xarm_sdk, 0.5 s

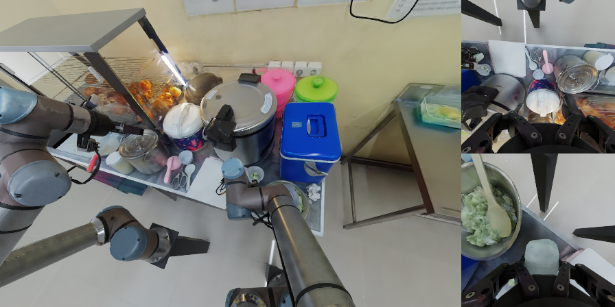R 339 -65 78, 5 -8 -100, -59 80 -9, 66. L 372 378 432, 50 2 -87, -3 100 0, 88. Camera 122 -164 847, 47 27 -84, 29 -95 -14
right.set_servo_cartesian([339.3, -65.0, 77.6, -174.6, -0.6, -143.4])
right.set_gripper_position(644)
left.set_servo_cartesian([372.0, 378.0, 432.0, 179.8, 30.0, -178.4])
left.set_gripper_position(850)

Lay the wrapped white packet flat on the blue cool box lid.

right.set_servo_cartesian([403.9, -113.4, 182.8, -172.5, 0.6, -152.3])
right.set_gripper_position(637)
